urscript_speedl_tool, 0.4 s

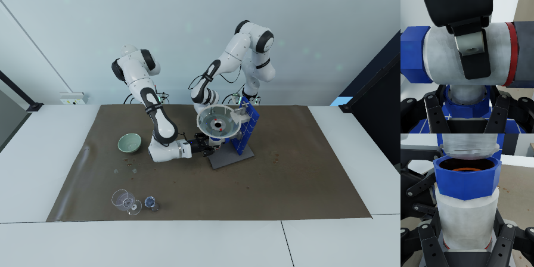R 97 730 479, 92 17 36, 37 -1 -93, 66. L 147 718 489, 43 -8 -90, 6 100 -6, 64. Camera 878, 2 81 59, 100 -2 0

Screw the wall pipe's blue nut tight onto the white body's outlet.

speedl(in_tool([0.001, 0.000, 0.000, 0.00, 0.00, 0.00]), a=5) # right
rq_move(178) # right
speedl(in_tool([0.000, -0.002, 0.000, 0.21, 0.00, -0.02]), a=5) # left
rq_move(186) # left
